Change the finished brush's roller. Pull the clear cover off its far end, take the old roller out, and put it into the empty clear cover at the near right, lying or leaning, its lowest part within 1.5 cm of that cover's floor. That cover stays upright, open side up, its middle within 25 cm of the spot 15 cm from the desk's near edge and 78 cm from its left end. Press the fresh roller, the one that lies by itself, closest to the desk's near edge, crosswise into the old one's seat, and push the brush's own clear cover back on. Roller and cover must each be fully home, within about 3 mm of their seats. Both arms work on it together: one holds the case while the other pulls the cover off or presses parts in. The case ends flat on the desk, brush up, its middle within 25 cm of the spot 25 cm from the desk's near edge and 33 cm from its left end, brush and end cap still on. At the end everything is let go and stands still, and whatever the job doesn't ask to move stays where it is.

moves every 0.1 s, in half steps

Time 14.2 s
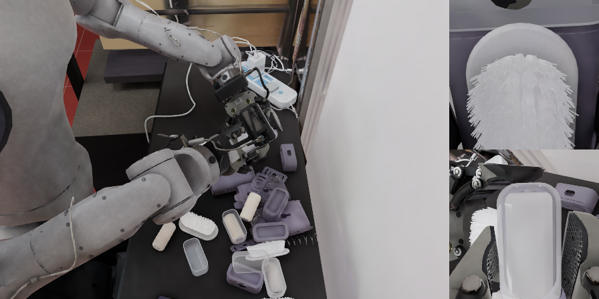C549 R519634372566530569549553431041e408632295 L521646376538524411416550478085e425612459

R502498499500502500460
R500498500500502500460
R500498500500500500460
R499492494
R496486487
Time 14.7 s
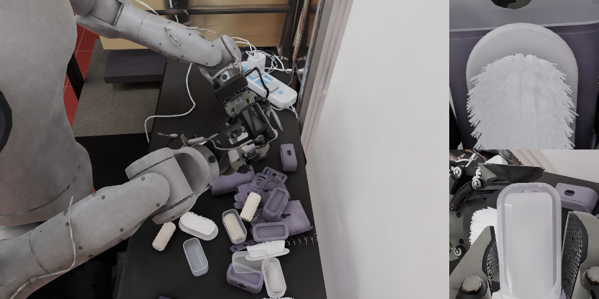C549 R519633372566530569549553430041e408632294 L521645376537524410416550478085e425612459

R492474475
R492466466 L502506504
R489462459 L504504503
R482468453 L502498499
R466500459493498499490
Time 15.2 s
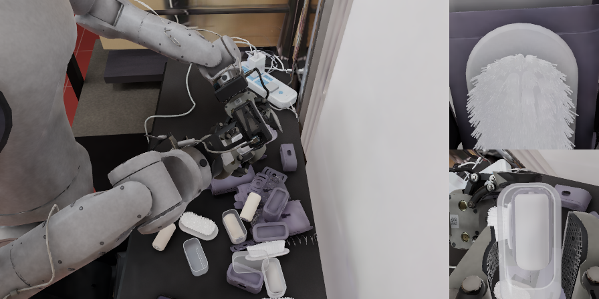C549 R515625363566530569550552431041e404631290 L521646376538525411416550478085e425612459

R452534466487494500490
R452544475487494502490
R452546483486494503490
R447552492483490502490
R444556499483488502490
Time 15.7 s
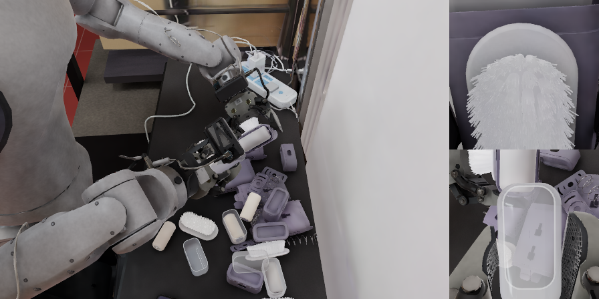C549 R503636359561538569554544428041e395627281 L521646376538524411416550478085e425612459

R444556508481488503490
R443556516479488503490
R445554520480488501490
R445554520479486502490
R443556519478486504490
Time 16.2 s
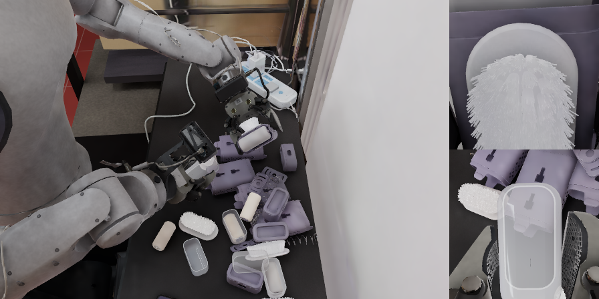C549 R490649362554551567561531427041e391624277 L521646376538524411416550478085e425612459

R447552519479486503490
R447554519477484502490
R447556519474484502490
R459540516481488503490
R459540516479486503490
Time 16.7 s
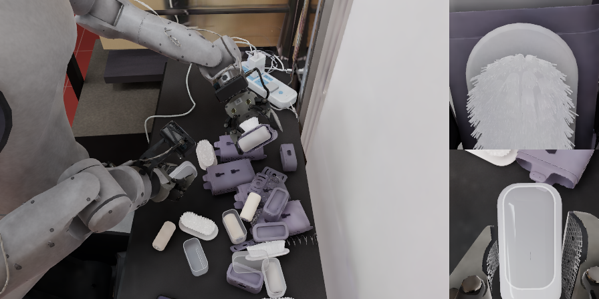C549 R478661367545565562570518431041e391624276 L521646376538524411416550478085e425612459

R458544514474484502490
R469532513482488500490
R475524512485488501490
R474528510483488502490
R475524512485490501490
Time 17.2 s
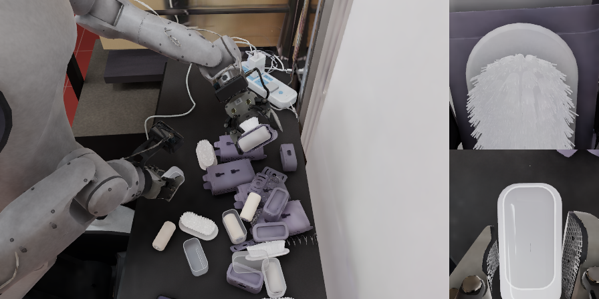C549 R470669369538575554577507436041e394625277 L521646376538524411416550478085e425612459

R479520508487492500490
R484516508489494501490
R486514507492494502490
R487510506494494501490
R490510503493496499490
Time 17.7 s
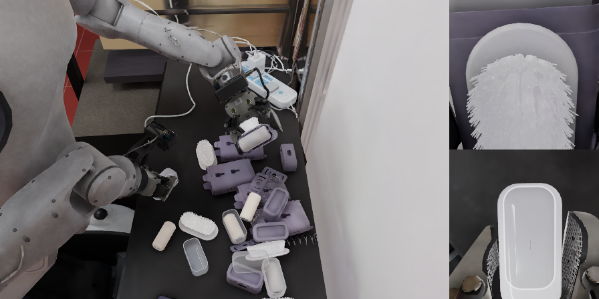C549 R467673371534580549580502440041e395626279 L521646376538524411416550478085e425612459

R489512505493496499490
R487512506494496501490
R493508504494496501490
R496504502
hold
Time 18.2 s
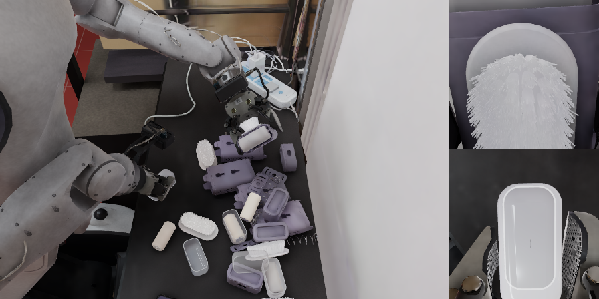C549 R465674371533582547582500442041e396627280 L521646376538524411416550478085e425612459

hold
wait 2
R499522498
R499544498502500499490
R499550494
R497548490
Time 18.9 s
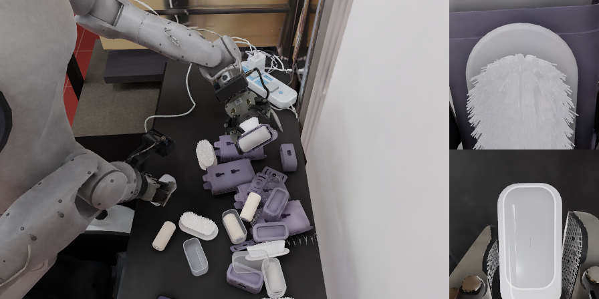C549 R465682372534581548582500443041e396627279 L521646376538524411416550478085e425612459

R499536494
R499528494
R502516495500500500514
R502506495500500500514
R503502496499500498512
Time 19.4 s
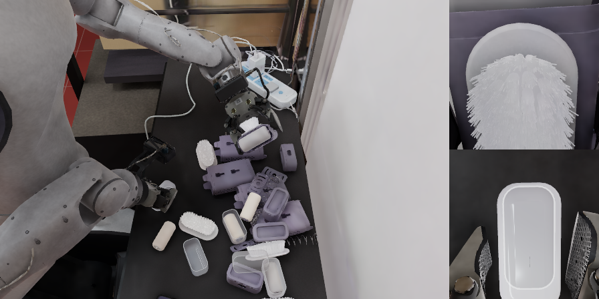C549 R465686371533581548582500443052e396627279 L521646376538524411416550478085e425612459

hold
hold
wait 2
R499472498
R499446498
R514442480501508502500
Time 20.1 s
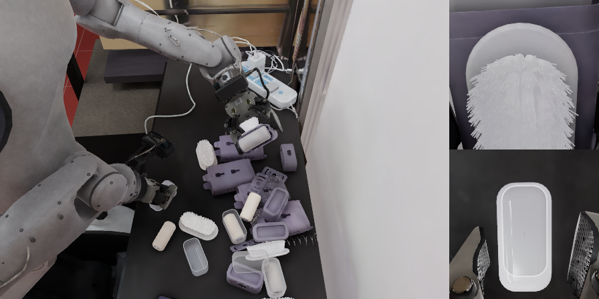C549 R465680370534582547581500442054e396626278 L521646376538524411416550478085e425612459

R525456456499516503500
R529470450498516501500
R530482448498516501500
R535494439497520504500
R536498433497522504500
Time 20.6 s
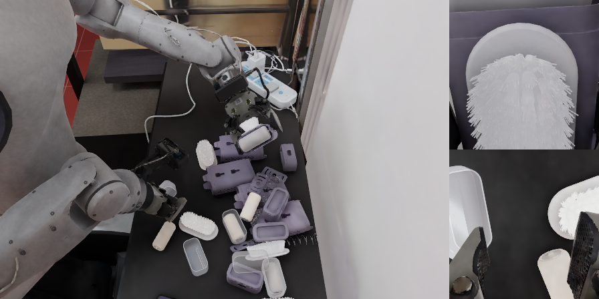C549 R473674357539583540571501430054e394625275 L521646376538524411416550478085e425612459

R536496433497522504537
R536496431497524504538
R535496436496524502524
R531498440496524502506
R526496449497522504500
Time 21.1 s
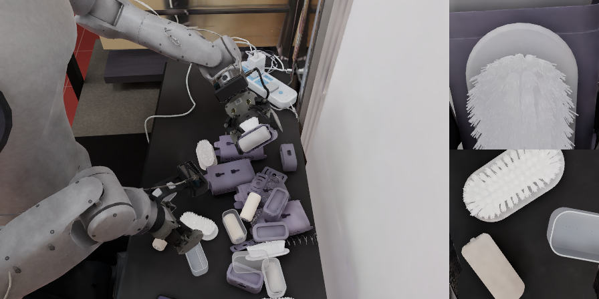C549 R482674341544585529555500417091e393624274 L521646376538524411416550478085e425612459

R522496458499520503500
R521496470501516502500
R515498475499512503500
R512498479498510501500
R510498484500508500500
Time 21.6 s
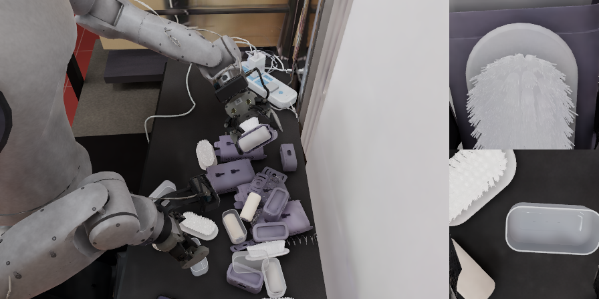C549 R486674334545586523545500411091e392624275 L521646376538524411416550478085e425612459

R509498487500508500500
R509498487501508502500
R506498486499508503500
R509496487498508501500
R507496492
